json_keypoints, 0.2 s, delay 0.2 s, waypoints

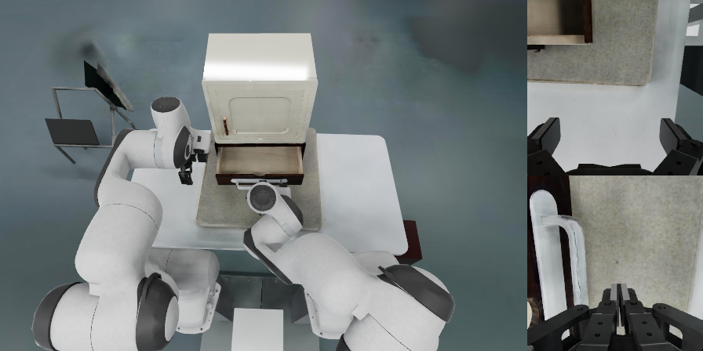R 293 7 189, 43 1 -90, -90 -3 -43, 2. L 333 255 299, 0 2 -100, -100 -2 0, 85. Camera -169 -2 1163, 50 1 -87, 3 -100 1
{"right": {"points": [241.5, 6.2, 297.3, 302.9, 7.4, 193.6, 283.4, 6.8, 184.3]}, "left": {"points": [333.5, 253.1, 418.7, 280.7, 254.2, 298.9, 385.7, 255.8, 298.6]}}

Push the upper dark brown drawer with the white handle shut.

{"right": {"points": [290.2, 9.1, 288.6, 351.6, 10.0, 185.0, 333.2, 9.5, 176.1]}}
